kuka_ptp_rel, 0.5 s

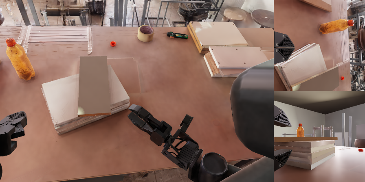R joints 18 -17 32 -102 -93 -9 18, 399 -16 89, 89 46 0, 0 0 -100, 51. L joints 10 33 25 -139 26 73 -27, 448 326 190, 73 -29 -62, -37 -93 0, 0. Camera 76 189 728, 50 -33 -80, -42 -90 11

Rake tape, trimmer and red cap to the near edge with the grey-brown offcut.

R: PTP_REL {A1 -2.06, A2 -0.77, A3 3.77, A4 1.12, A5 -1.14, A6 -3.46, A7 0.12}
R: GRIP(50.2)
L: PTP_REL {A1 1.58, A2 -0.38, A3 1.90, A4 -1.03, A5 0.04, A6 0.13, A7 -0.43}
